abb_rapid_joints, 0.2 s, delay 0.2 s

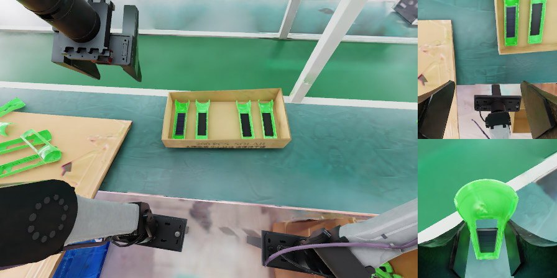R joints -49 133 103 11 -19 -5, 469 -669 147, 83 -46 -30, -49 -87 -3, 42. L joints 12 87 110 -87 5 9, 277 258 312, 44 1 -90, 3 -100 0, 87. Camera 23 28 549, 46 8 -88, 13 -99 -2
T_ROB_R: MoveAbsJ [-48.9,132.8,103.1,11.4,-18.9,-4.5], vmax, fine, tool0;
T_ROB_R: g_MoveTo 42.2;
T_ROB_L: MoveAbsJ [11.7,86.5,109.8,-87.2,4.6,9.2], vmax, fine, tool0;
T_ROB_L: g_MoveTo 87.0;

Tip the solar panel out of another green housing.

T_ROB_R: MoveAbsJ [-50.2,137.7,107.5,20.5,-19.7,-2.7], vmax, fine, tool0;
T_ROB_R: g_MoveTo 0.0;
